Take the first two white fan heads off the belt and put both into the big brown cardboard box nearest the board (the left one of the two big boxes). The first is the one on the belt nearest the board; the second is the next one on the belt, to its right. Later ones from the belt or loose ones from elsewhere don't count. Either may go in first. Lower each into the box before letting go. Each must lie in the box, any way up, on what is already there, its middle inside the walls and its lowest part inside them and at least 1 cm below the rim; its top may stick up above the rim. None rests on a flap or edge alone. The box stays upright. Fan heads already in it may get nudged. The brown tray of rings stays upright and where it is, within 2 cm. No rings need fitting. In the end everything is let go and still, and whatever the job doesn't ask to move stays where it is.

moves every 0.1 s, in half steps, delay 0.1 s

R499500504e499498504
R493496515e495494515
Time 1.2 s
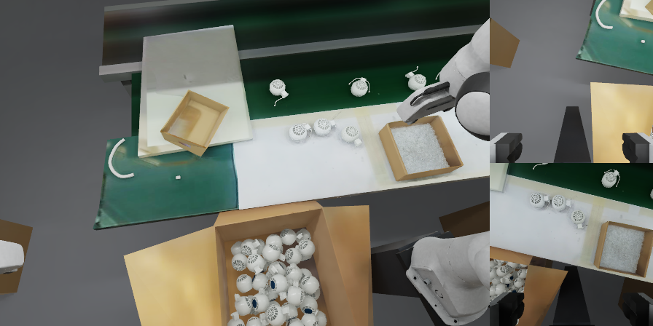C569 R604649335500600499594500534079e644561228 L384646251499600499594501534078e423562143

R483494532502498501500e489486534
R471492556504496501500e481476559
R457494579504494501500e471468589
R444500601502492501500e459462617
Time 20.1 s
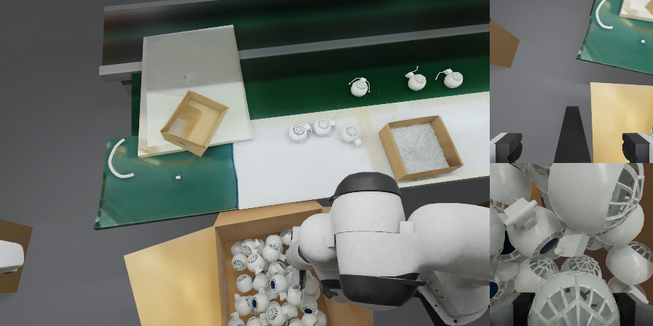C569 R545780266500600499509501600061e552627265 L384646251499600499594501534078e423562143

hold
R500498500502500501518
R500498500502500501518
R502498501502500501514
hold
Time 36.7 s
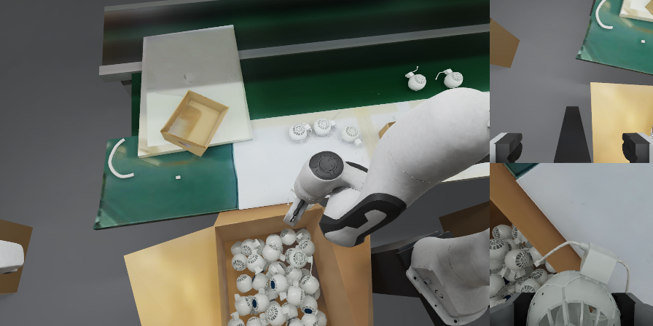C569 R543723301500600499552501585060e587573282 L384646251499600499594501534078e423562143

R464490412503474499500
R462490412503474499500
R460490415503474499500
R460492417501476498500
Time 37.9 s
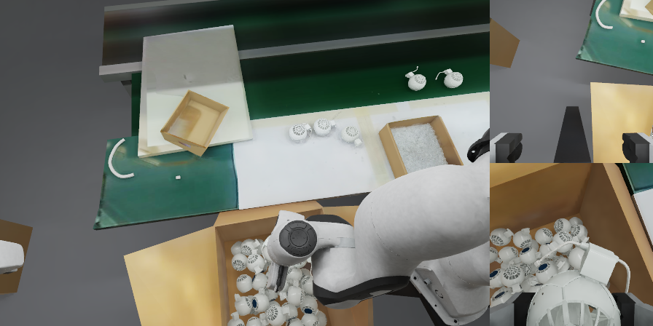C569 R522721263497600499522502598060e580575264 L384646251499600499594501534078e423562143

R457530421502480492500
R456536422502482492500
R455542424502482494500
R456552429502486494500
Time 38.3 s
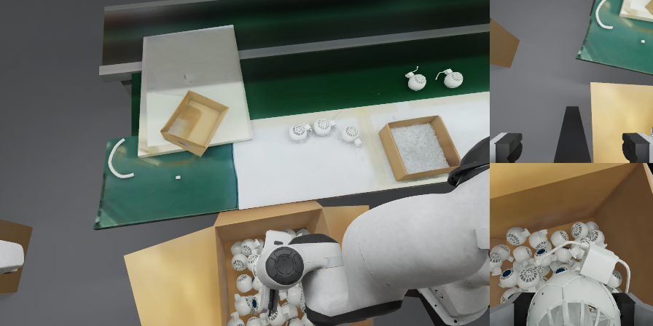C569 R516724251497600499514502599060e575579259 L384646251499600499594501534078e423562143

R457562431502490494500
R460566434502492492500
R464578442504494493500
R466586449504496493500
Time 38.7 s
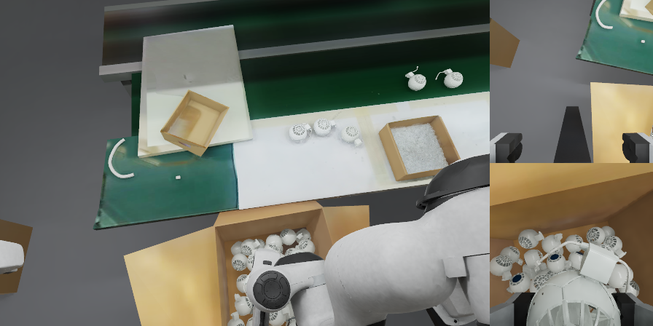C569 R510731240498600498511502599060e569586254 L384646251499600499594501534078e423562143

R468590456504496495500
R471598467504496495500
R473604474505496497500
R473604479
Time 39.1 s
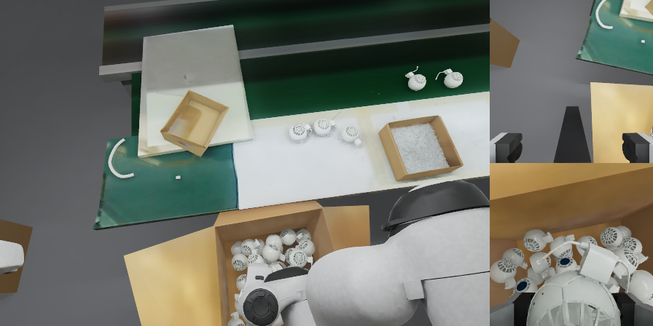C569 R507743233500600498510502599060e563596249 L384646251499600499594501534078e423562143

R476608484
R479610487
R482610492
R484608497
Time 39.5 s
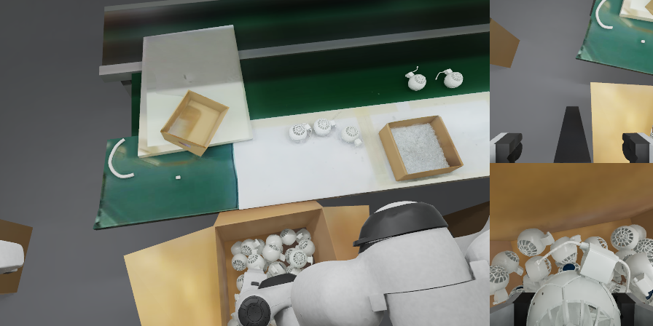C569 R506757230501600499510501599060e558609246 L384646251499600499594501534078e423562143

R485600499
R485588501
R487572502
R487556502
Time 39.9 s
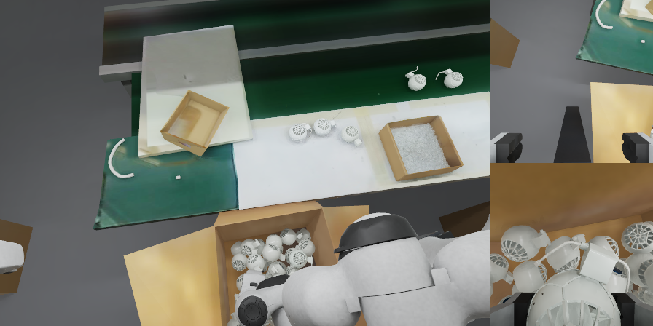C569 R505770230501600499510501599060e554620245 L384646251499600499594501534078e423562143

R487546500
R489538501
R491532501
R491530501
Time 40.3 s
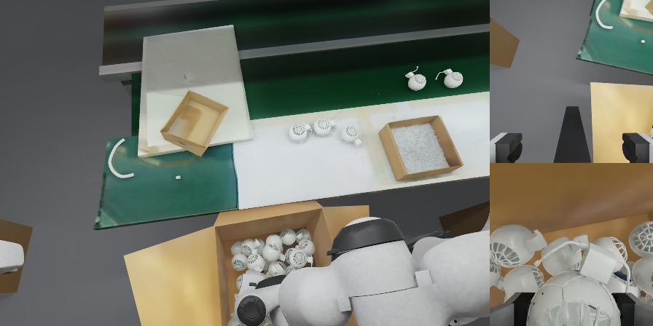C569 R505775230501600499510501599060e554626245 L384646251499600499594501534078e423562143

R493528502
R493528502
R493526502
R495522503
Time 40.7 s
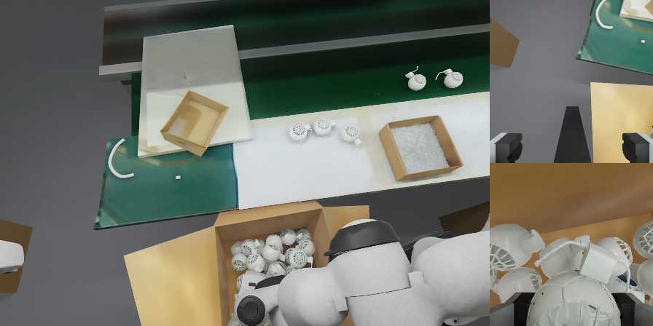C569 R505777230501600499510501599060e553628244 L384646251499600499594501534078e423562143

R495516503
R495510503
R495506503
R495506503
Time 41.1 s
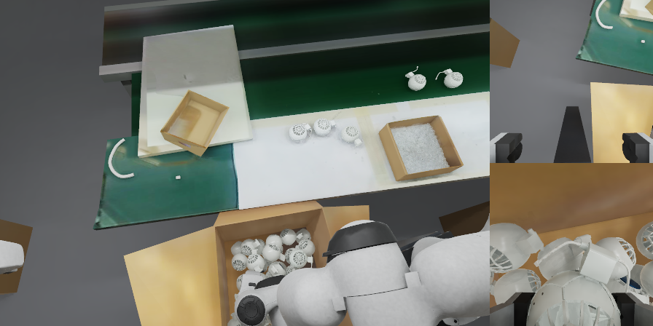C569 R504779230500600499510501599060e553630244 L384646251499600499594501534078e423562143

R495506503
R497504501
hold
hold
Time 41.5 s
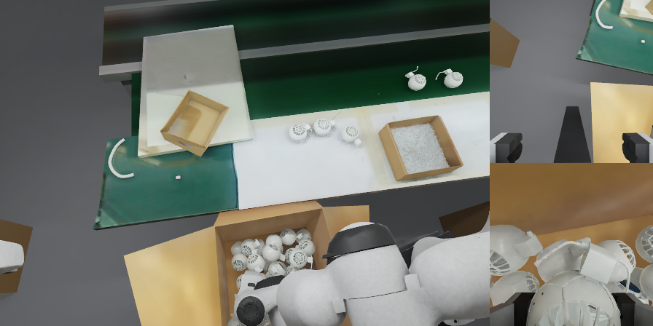C569 R504779230500600500509500600060e553630244 L384646251499600499594501534078e423562143

hold
hold
R500500500498500499519
R500500500498500499519
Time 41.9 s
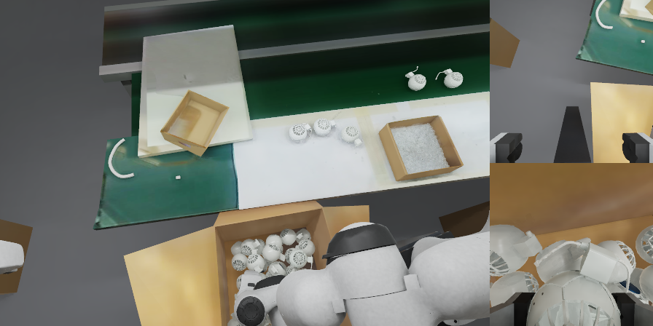C569 R504780230500600500509500600071e553631244 L384646251499600499594501534078e423562143

R500500500498502499515
R502500501
hold
hold
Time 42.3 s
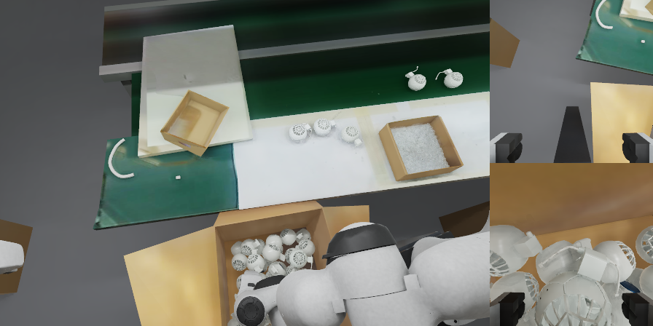C569 R504779230500600500509500600077e553631244 L384646251499600499594501534078e423562143

hold
hold
R503464499
R503426497
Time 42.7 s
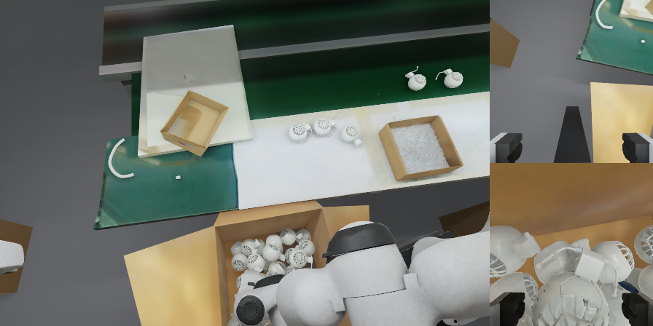C569 R503779230499600500510500600077e553628244 L384646251499600499594501534078e423562143

R503382497
R507344498
R515320501
R522356503502498494500
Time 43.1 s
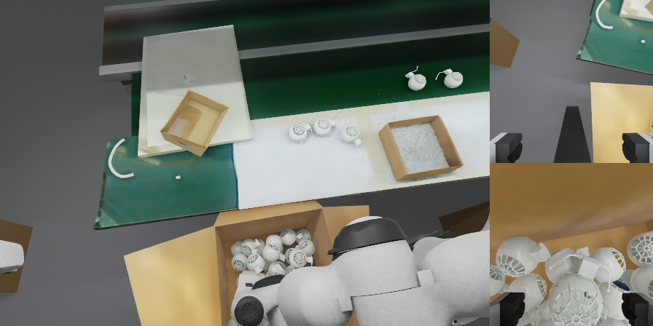C569 R500765229496600499510502599077e555619245 L384646251499600499594501534078e423562143

R532354506503498490500
R535354507503498490500
R534342507503498490500
R534334507502498492500
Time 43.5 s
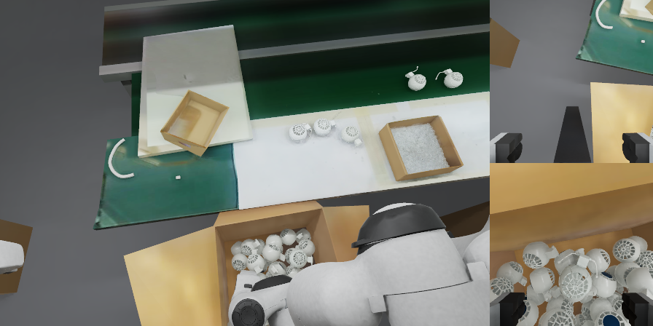C569 R500747229497600499510501599077e560602247 L384646251499600499594501534078e423562143

R534330507502498492500
R535374507502498492500
R538418506502498492500
R536460506501498492500
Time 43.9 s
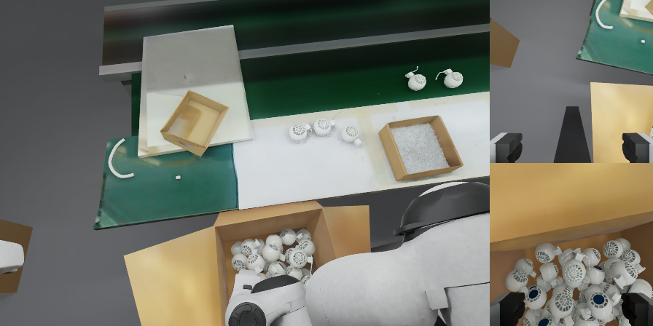C569 R500728230497600500510501599077e567589249 L384646251499600499594501534078e423562143

R534486505501498492500
R528494503501498492500
R524492504500498494500
R516490501
